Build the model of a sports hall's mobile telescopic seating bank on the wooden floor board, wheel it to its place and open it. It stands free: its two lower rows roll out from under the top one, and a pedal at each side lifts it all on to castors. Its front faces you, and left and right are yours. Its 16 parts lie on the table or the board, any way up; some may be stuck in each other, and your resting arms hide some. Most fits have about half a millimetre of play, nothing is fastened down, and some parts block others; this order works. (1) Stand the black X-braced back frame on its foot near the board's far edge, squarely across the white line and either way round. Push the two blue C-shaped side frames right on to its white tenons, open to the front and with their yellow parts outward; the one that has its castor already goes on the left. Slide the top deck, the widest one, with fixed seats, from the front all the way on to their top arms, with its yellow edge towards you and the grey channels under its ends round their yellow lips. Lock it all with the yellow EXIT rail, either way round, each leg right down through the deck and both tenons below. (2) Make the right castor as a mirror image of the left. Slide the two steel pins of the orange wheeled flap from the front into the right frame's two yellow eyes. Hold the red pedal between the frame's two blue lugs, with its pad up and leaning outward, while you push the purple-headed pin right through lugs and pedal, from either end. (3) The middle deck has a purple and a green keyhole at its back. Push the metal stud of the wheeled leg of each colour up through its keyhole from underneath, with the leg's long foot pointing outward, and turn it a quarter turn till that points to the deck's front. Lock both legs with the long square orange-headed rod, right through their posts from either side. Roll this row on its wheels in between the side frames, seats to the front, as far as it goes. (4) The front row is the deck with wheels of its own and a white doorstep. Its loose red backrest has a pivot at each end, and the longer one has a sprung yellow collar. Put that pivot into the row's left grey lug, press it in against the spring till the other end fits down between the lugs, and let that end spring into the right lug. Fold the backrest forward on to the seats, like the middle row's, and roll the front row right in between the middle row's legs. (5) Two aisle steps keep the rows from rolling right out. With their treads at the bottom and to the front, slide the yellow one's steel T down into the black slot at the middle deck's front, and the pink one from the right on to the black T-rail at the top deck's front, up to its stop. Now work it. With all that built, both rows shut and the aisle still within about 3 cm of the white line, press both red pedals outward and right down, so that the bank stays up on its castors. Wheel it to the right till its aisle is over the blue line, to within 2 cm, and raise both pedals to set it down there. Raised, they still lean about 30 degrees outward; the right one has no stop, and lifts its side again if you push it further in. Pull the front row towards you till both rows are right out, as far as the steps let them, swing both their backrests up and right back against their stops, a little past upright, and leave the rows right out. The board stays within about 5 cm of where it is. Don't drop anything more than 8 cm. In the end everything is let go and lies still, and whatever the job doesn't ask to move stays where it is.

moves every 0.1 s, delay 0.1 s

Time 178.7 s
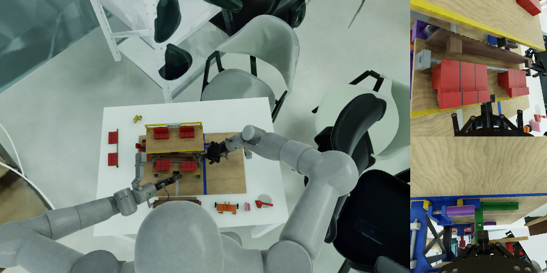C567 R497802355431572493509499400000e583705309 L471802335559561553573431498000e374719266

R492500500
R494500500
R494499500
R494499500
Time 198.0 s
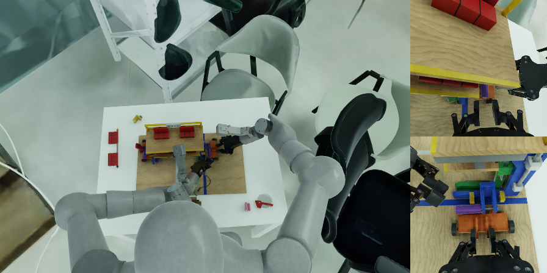C567 R512812368431572496494499600019e578717309 L501804354534559573583444506019e405739289

R493500500
R492500500
R494499500
R493499500
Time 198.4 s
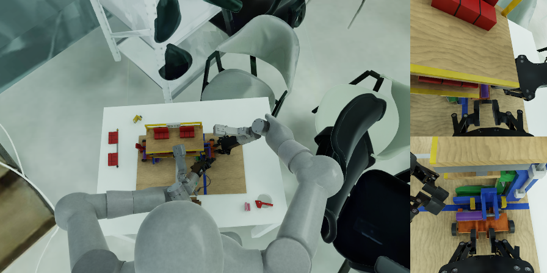C567 R509812368431572496494499600019e577717309 L501804354534559573583444506019e405739289

R493499500
R493500500
R497500501
hold
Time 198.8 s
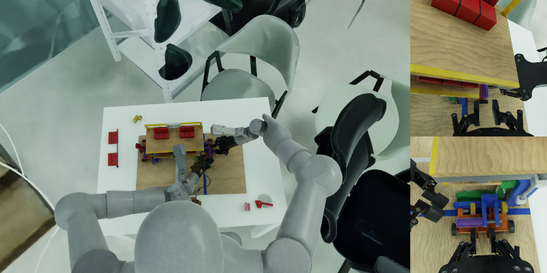C567 R507812368431572496493499600019e577717309 L501804354534559573583444506019e405739289

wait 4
R500501500
hold
hold
hold
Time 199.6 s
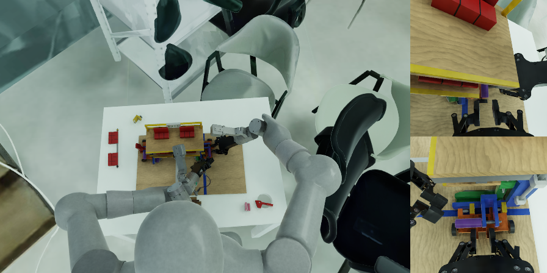C567 R507812368431572496494499600019e576717310 L501804354534559573583444506019e405739289

hold
R500500503
R501499505499501499490
R500499506
R499499507
R500500508
